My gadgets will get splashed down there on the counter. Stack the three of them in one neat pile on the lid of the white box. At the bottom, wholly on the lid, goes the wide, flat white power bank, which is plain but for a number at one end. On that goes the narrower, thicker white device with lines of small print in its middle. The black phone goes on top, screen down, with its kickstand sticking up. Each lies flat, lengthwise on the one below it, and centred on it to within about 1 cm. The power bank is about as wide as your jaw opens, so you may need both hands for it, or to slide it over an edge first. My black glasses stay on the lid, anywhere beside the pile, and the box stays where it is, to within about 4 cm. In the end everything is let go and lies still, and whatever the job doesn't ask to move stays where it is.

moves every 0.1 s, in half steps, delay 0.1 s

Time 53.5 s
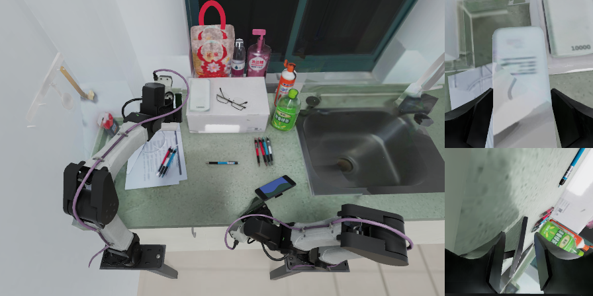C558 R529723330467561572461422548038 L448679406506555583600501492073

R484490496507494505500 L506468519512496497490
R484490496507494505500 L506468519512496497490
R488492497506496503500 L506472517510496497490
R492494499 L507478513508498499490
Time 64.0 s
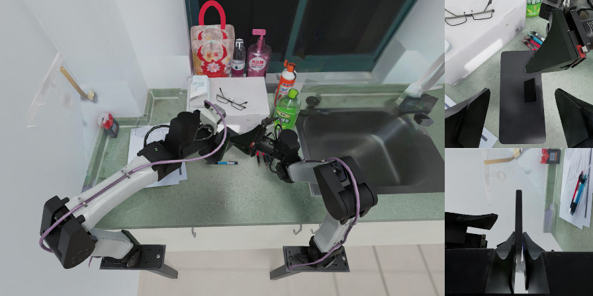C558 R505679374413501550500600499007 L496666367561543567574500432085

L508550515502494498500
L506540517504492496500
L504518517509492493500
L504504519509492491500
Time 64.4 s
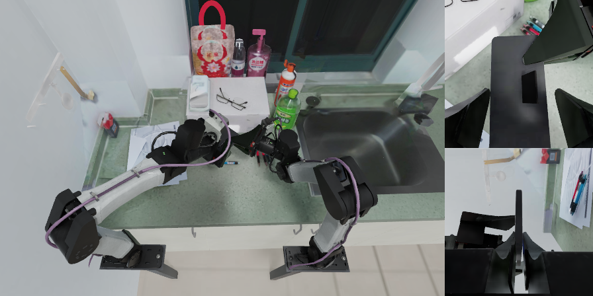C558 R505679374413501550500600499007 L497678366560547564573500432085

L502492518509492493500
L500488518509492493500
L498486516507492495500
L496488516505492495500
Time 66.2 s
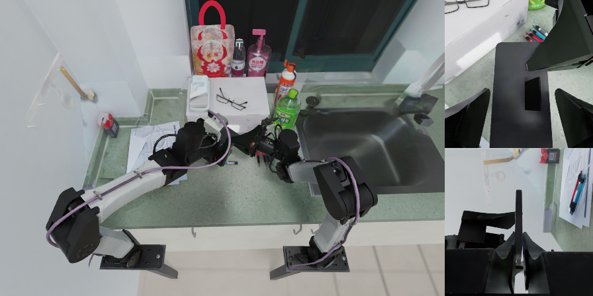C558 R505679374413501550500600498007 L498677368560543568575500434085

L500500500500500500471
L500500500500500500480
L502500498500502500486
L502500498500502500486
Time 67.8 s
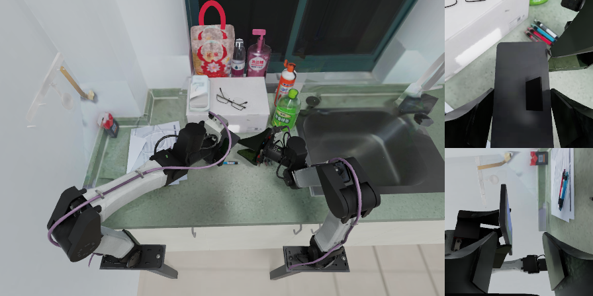C558 R517687370416506554502600492060 L497679368559544568576500435071

R576464436514492504500 L498472504
R557466444512490501500 L490462515502496498490
R540472452510488501500 L483450526502490498490
R516482464506488501500 L470442549502476496490
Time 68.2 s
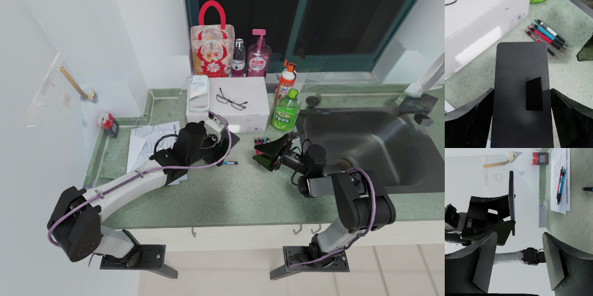C558 R528684364416502554500600496060 L496678369558545568576500435071

R505490472504490500500 L460448564502464498490
R500490480504492500500 L447472578498450500490
R500488484504494500500 L437496587494438503490
R500490486504496500500 L432512583494434503490
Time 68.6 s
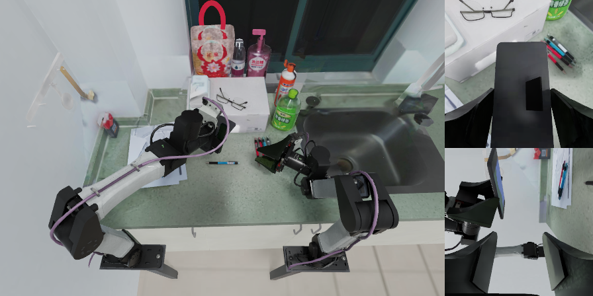C558 R529683362415502552500600497060 L492670378547543577586500448071

R501490488 L431512574496436504490
R501492490 L441502556498446502490
R501492494 L452492545502456500490
L466490530502470500490
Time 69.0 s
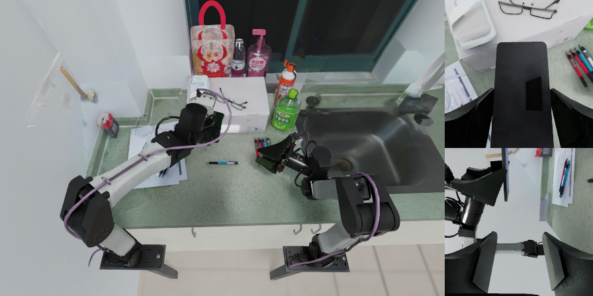C558 R529682360414501551500600498060 L486673386528546584595500468071

L475492521502480500490
L480496516500484500490
L484496516500486500490
L484498514502488502490
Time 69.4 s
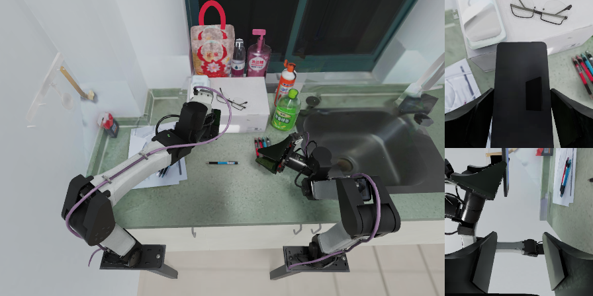C558 R529682360414500551500600499060 L484672387523545586597500474071

L486496514502488502490
L486496513502490500490
L491496509500494500490
L496498504
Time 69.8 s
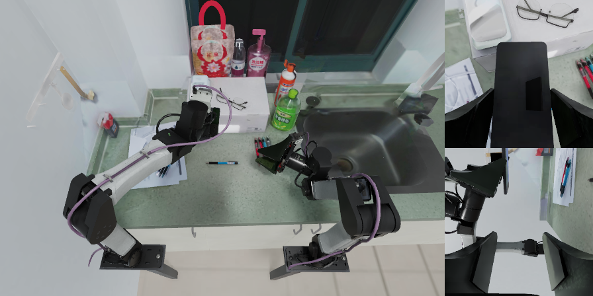C558 R529682360414500551500600499060 L482672389520545587597501478071

hold
L502504498
L502504498
L502502498
L502502498
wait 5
L503498512500500500490
L505494525500498500490
L505484559500494500490
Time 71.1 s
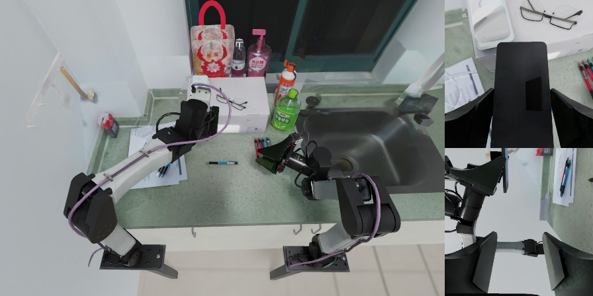C558 R529682360414500551500600499060 L482671390518545587598501479071

L500478589500488500490
L490476616500484500490
L481484625500482500490
L471500624498482502490
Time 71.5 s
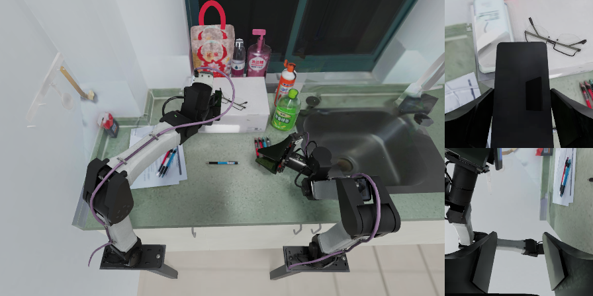C558 R529682360414501551500600499060 L483667406513544589599500485071

L466512619496482504490
L459524610494484503490
L455530606494484503490
L456542587494486503490
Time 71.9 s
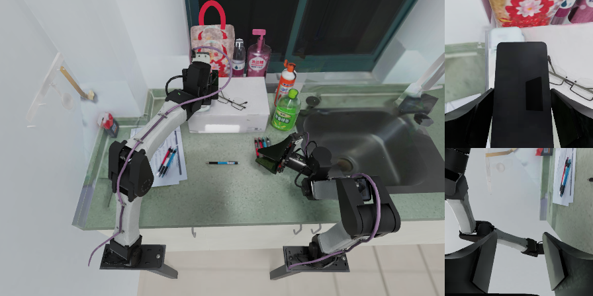C558 R529682360414501551500600499060 L479668427504543590600500495071

L463548576494490503490
L476554554494494503490
L489552541
L495542524
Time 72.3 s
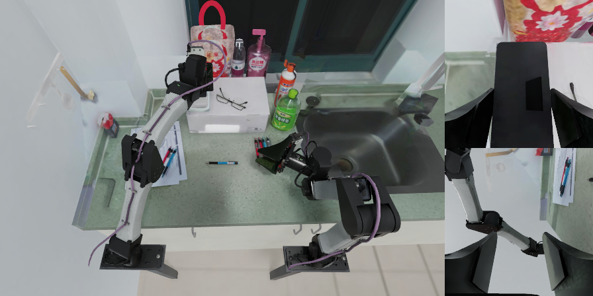C558 R529682360414501551500600499060 L473674440498544590600500502071

L500528518
L501510510
L499500508
L499498506
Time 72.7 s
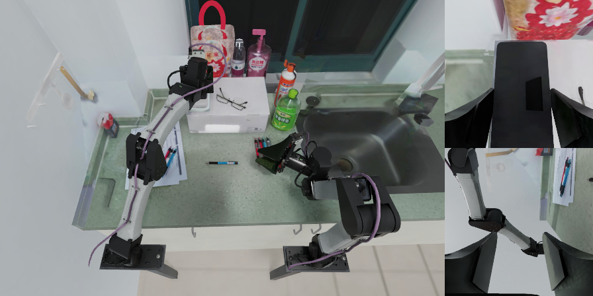C558 R529682360414501551500600499060 L473679442497546589600501503071

L497500506
L500500504
L498502504
L500502504
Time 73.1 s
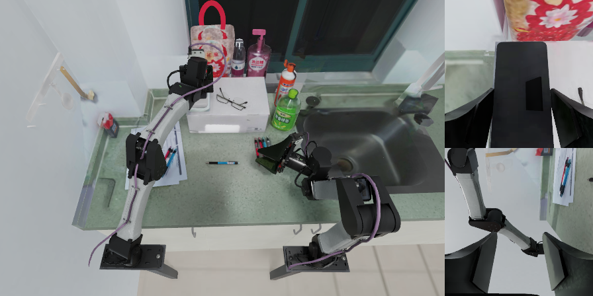C558 R529682360414501551500600499060 L473679443497545589600501503071

L502502504
hold
L504502500
hold
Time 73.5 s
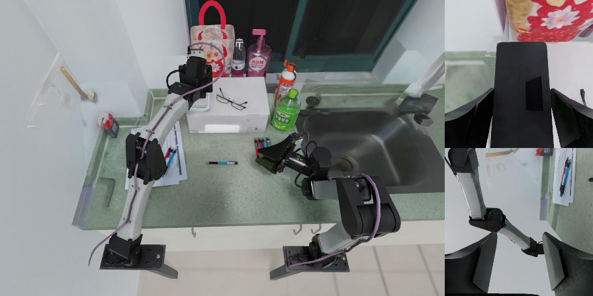C558 R529682360414501551500600499060 L472679443497545589600501502071

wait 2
L502504500
L504506498498500500490
L506514499496500502490
L508522499494500501490
L508528497494502503490
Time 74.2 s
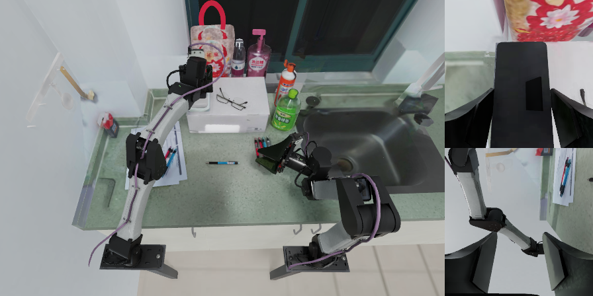C558 R529682360414501551500600499060 L473680444498545589600501502071

L507530493494502503490
L505524493494500501490
L503526492
L503522492
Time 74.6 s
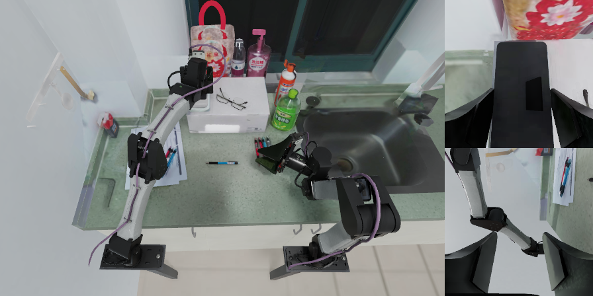C558 R529682360414501551500600499060 L473681444497546589600502502071

L505522493
L505520493496500502517
L505516493496500500517
L505516495496500500514
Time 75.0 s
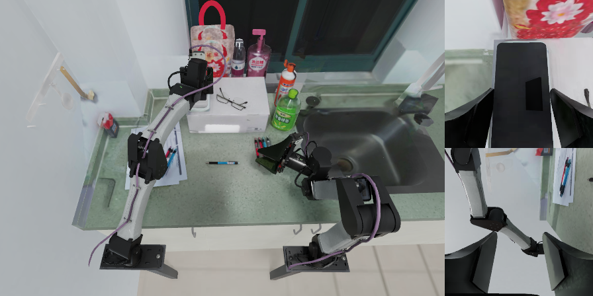C558 R529682360414501551500600499060 L473682444498546589600502502085

L501518492
L501516492
L501514492
L501500492
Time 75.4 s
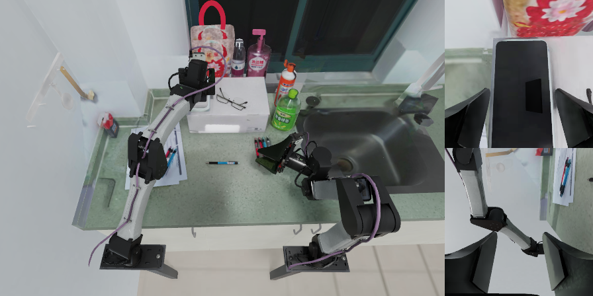C558 R529682360414501551500600499060 L473684444497548588600503502085

L503486490
L502468484
L503450476
L507428459
L510402445
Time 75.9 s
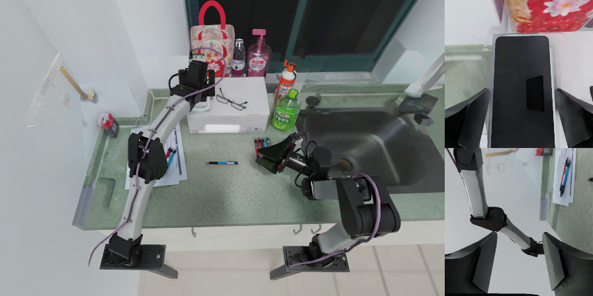C558 R529682360414501551500600499060 L472686442497550586600503502085

L518376419
L518366399506500499500
L510380376
L504400366504494500500
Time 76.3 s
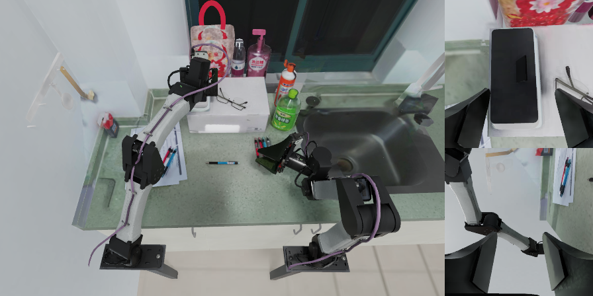C558 R529682360414501551500600499060 L477674432500550587600502499085

L490426360502492502500
L484438361504492500500
L474448374506490501500
L473450388508490499500
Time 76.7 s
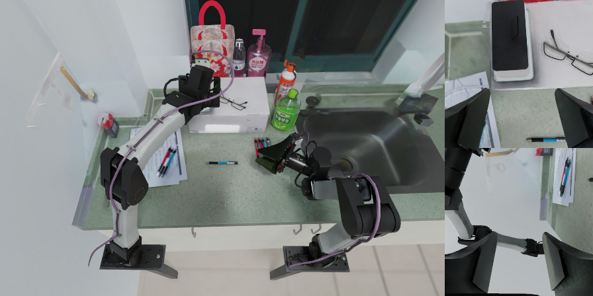C558 R529682360414501551500600499060 L478666407501552585600503497085

L475454423510490497500
L478460445510490497500
L481468474510490499500
L484474486508492499500
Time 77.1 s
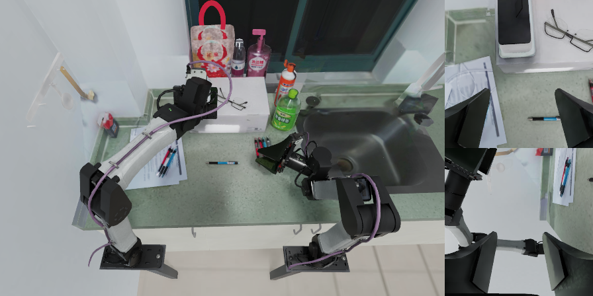C558 R529682360414501551500600499060 L476663397501551586600503498085

L487472492508492499500
L487470494508492499500
L489468495508494499500
L489468495508494499500
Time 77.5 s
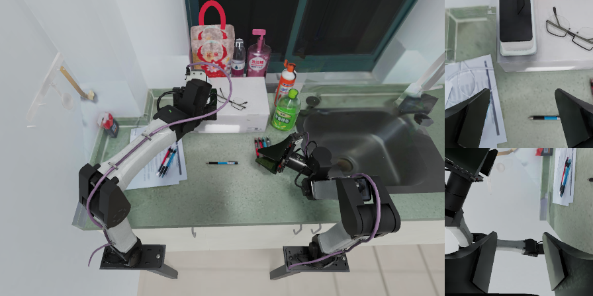C558 R529682360414501551500600499060 L476663396500551586600503499085

L491470495508494499500
L493476495506496499500
L496488498
hold
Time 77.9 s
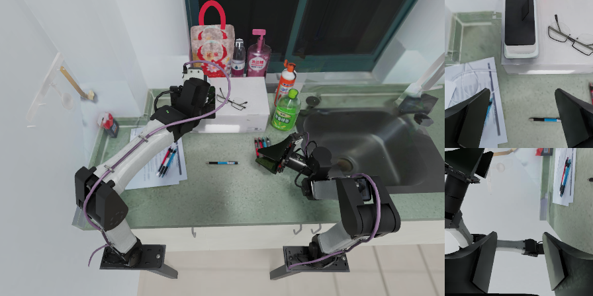C558 R529682360414501551500600499060 L474659396498548588600502501085

L502504502
L502504502
L502504502
L502504502
